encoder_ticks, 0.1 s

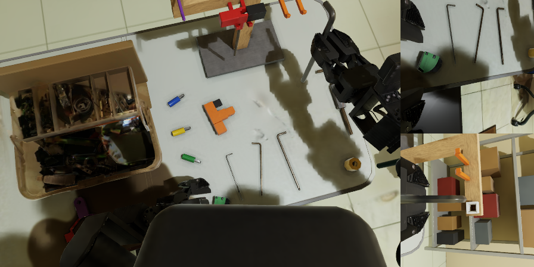R joints 40 -55 -11 -129 -54 -1 -20, 454 -335 164, 97 9 -23, 8 -99 -7, 11. L joints 9 46 -48 -147 -20 52 -51, 147 -5 12, -4 -64 -77, -100 6 0, 68. Camera 156 24 780, 23 -5 -97, -23 -97 0
2509,1425,1923,576,1433,2035,1816,11,2146,2568,1505,378,1823,2638,1467,68

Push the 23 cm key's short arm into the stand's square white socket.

2485,1435,1945,589,1458,2025,1801,0,2146,2568,1505,378,1823,2638,1467,68
